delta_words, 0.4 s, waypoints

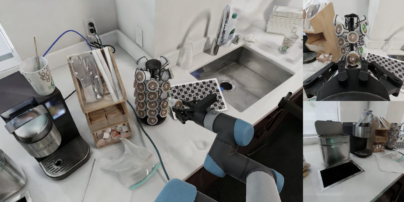R 117 671 569, -60 37 71, 77 0 64, 45. Camera 886, 0 75 67, 100 0 0

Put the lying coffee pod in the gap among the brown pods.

R left 9 up 20 away 11 tipaway 0 close 20
